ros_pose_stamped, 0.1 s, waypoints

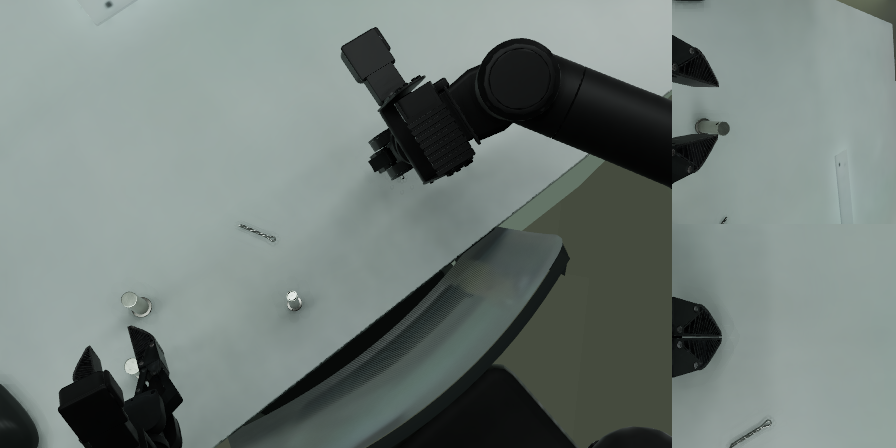R 452 -226 41, 24 -2 -97, -8 -100 0, 2. L 437 182 138, 78 -13 -61, -18 -98 -1, 46. Camera 223 40 1002, 20 -15 -97, -61 -79 0
right_pose: {position: {x: 0.4519, y: -0.2263, z: 0.0412}, orientation: {x: 0.992, y: -0.039, z: 0.122, w: 0.007}}
right_gripper: {position: 0.0020}
left_pose: {position: {x: 0.4371, y: 0.1821, z: 0.1377}, orientation: {x: 0.893, y: -0.084, z: 0.441, w: 0.034}}
left_gripper: {position: 0.0460}

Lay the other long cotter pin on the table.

right_pose: {position: {x: 0.4780, y: -0.2086, z: 0.0412}, orientation: {x: 0.992, y: 0.005, z: 0.123, w: 0.002}}
right_gripper: {position: 0.0000}
left_pose: {position: {x: 0.4450, y: 0.1760, z: 0.1227}, orientation: {x: 0.893, y: -0.085, z: 0.440, w: 0.035}}
left_gripper: {position: 0.0461}
